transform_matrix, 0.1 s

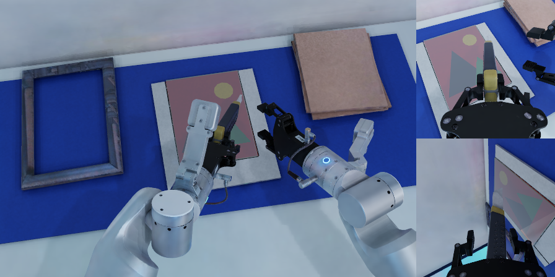R 563 -70 137, 79 46 -41, -44 -4 -90, 53. L 542 18 135, 79 -35 -50, -35 -93 10, 19. Camera 88 77 1013, 46 -4 -89, -8 -100 0
right matrix: 0.431 -0.440 0.788 0.563 -0.885 -0.036 0.464 -0.070 -0.176 -0.897 -0.405 0.137; gripper: 0.053
left matrix: 0.504 -0.352 0.789 0.542 -0.102 -0.931 -0.350 0.018 0.858 0.096 -0.505 0.135; gripper: 0.019

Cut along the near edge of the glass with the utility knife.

right matrix: 0.498 -0.393 0.773 0.566 -0.864 -0.143 0.484 -0.072 -0.079 -0.909 -0.410 0.134; gripper: 0.048
left matrix: 0.497 -0.447 0.744 0.531 -0.184 -0.892 -0.413 0.043 0.848 0.068 -0.525 0.143; gripper: 0.000
